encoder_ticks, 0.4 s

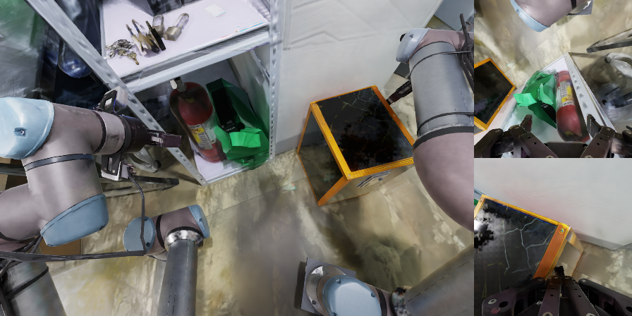R joints -95 -120 -70 -89 112 123, 649 -399 394, -13 38 -92, 76 -56 -34, 0. L joints -60 -34 -115 -96 75 29, 262 230 606, 49 -2 -87, 3 100 -1, 88. Camera 58 -90 1048, 37 23 -90, 26 -96 -14
972,683,1246,1032,3321,3446,0,1364,1657,739,960,2907,2376,88

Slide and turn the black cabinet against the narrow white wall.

999,699,1218,1068,3339,3447,0,1364,1657,739,960,2907,2376,88
